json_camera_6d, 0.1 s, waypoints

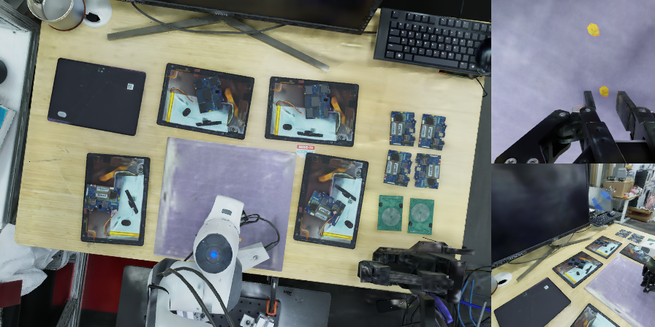R -58 155 1074, 0 -2 100, -89 46 1, 28. Camera 1103, 0 1 -100
{"arm": {"position": [-0.058, 0.155, 1.074], "rotation": [0.456, 0.890, 0.020, -0.890, 0.456, 0.006], "gripper": 0.028}}

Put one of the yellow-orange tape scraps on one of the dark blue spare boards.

{"arm": {"position": [-0.059, 0.155, 1.077], "rotation": [0.458, 0.889, 0.017, -0.889, 0.457, 0.011], "gripper": 0.028}}
